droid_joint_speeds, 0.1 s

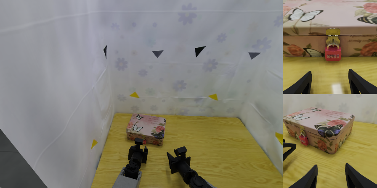R joints -2 -29 32 98 -29 -7 -14, 602 -102 96, 92 32 -24, 33 -95 -1, 40. L joints 4 3 -17 -83 5 18 -5, 675 65 42, 91 -19 -37, -21 -98 -1, 53. Torso joints -280. Base. Camera 152 61 776, 83 0 -55, 0 -100 0

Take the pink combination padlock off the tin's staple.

[0.00, 0.00, 0.00, 0.00, 0.00, 0.00, 0.00, 0.56, 0.18, 0.00, -0.09, 0.27, 0.13, -0.11, 0.00, 0.41, 0.000, 0.000, 0.000, 0.00]
